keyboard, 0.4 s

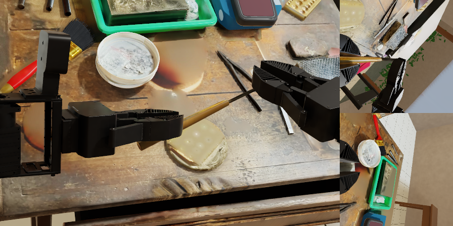R 252 537 480, -59 38 71, 78 4 62, 14. L 122 576 400, 94 15 29, 32 -64 -70, 14. Camera 730, 16 80 58, 98 -20 0

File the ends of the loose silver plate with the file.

R> x6 L> d19 r4 w12 x14
